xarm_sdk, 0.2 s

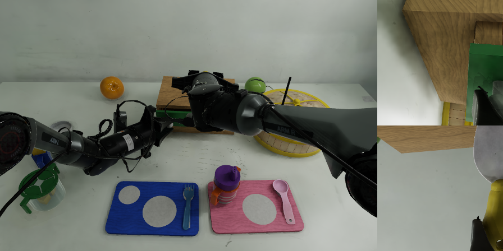R 535 -26 200, 95 -3 -32, 6 99 8, 26. L 501 66 79, 71 -66 -24, 17 -16 97, 20. Camera 12 19 520, 74 -1 -67, -1 -100 1
right.set_servo_cartesian([534.8, -25.6, 199.7, 166.0, 70.5, 163.1])
right.set_gripper_position(220)
left.set_servo_cartesian([501.3, 65.8, 78.8, 103.7, 0.0, 47.3])
left.set_gripper_position(170)

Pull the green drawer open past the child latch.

right.set_servo_cartesian([530.6, -29.4, 225.1, 167.7, 69.8, 164.0])
right.set_gripper_position(118)
left.set_servo_cartesian([499.7, 66.5, 77.9, 103.9, -0.3, 47.3])
left.set_gripper_position(77)
